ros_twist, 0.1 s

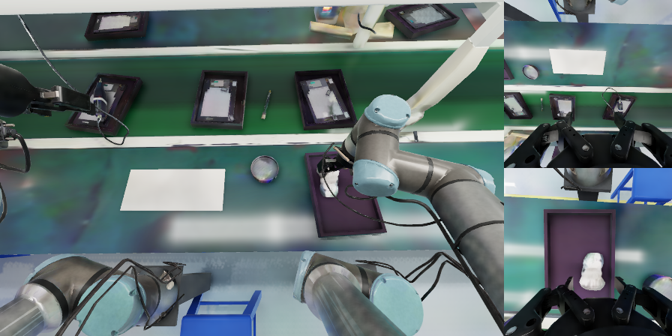R 349 -276 100, -1 0 -100, -6 100 0, 87. L 373 367 400, 44 1 -90, -2 100 0, 87. Camera 77 -11 753, 41 1 -91, -1 -100 -2

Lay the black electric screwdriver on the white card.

right_twist: {linear: {x: 0.000, y: 0.000, z: 0.000}, angular: {x: 0.00, y: 0.00, z: 0.00}}
right_gripper: {position: 0.087}
left_twist: {linear: {x: 0.000, y: 0.000, z: 0.000}, angular: {x: 0.00, y: 0.00, z: 0.00}}
left_gripper: {position: 0.087}
